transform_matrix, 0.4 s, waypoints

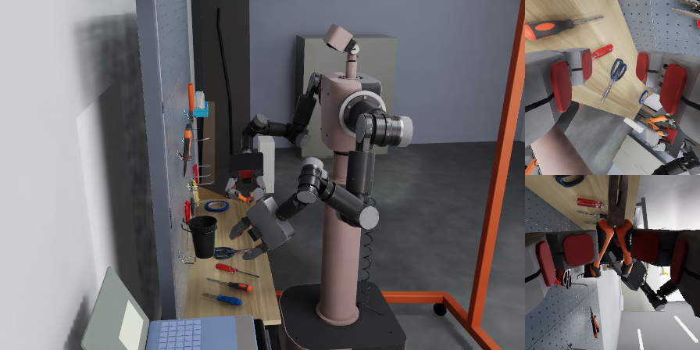R 404 36 193, 9 91 -39, -98 15 12, 9. L 441 331 153, 41 -61 -68, 48 -49 73, 65. Camera 524 1838 958, -10 -93 -34, -99 10 0
right matrix: -0.166 -0.982 0.092 0.404 -0.375 0.149 0.915 0.036 -0.912 0.117 -0.393 0.193; gripper: 0.009
left matrix: 0.772 0.484 0.411 0.441 0.628 -0.489 -0.606 0.331 -0.093 0.726 -0.682 0.153; gripper: 0.065

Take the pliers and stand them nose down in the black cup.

right matrix: -0.033 -0.999 0.000 0.403 -0.278 0.009 0.961 0.054 -0.960 0.032 -0.278 0.219; gripper: 0.000
left matrix: 0.936 -0.006 0.353 0.434 0.280 -0.594 -0.754 0.277 0.214 0.804 -0.554 0.180; gripper: 0.077
